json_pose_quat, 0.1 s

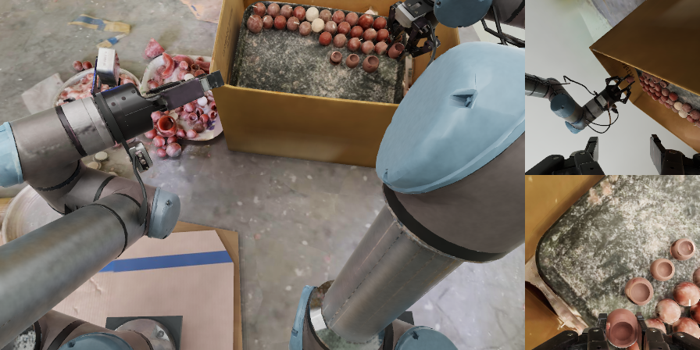R 657 -340 307, 10 6 -99, 82 56 12, 31. L 433 74 480, 52 -84 -14, 54 45 -71, 57. Camera 85 -2 900, 39 -1 -92, -2 -100 1
{"right": {"position": [0.657, -0.340, 0.307], "rotation": [0.032, 0.467, 0.882, 0.049], "gripper": 0.031}, "left": {"position": [0.433, 0.074, 0.480], "rotation": [0.407, 0.083, 0.750, -0.515], "gripper": 0.057}}

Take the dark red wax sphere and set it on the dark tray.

{"right": {"position": [0.662, -0.345, 0.289], "rotation": [0.054, 0.478, 0.876, 0.029], "gripper": 0.000}}
